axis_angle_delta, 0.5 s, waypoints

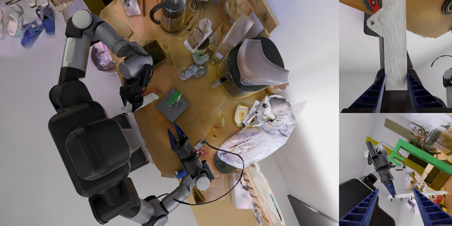R 297 -68 306, 2 97 24, 48 20 -85, 75. L 154 105 276, -41 -35 -84, 41 -89 17, 46. Camera 281 -58 1347, 3 5 -100, 90 -44 1

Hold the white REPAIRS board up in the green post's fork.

right position: -1.4 1.7 0.3; rotation: -0.12 -0.83 0.55 8.4; gripper: 7.4
left position: 1.2 -0.3 2.4; rotation: 0.29 0.42 0.86 21.3; gripper: 0.0
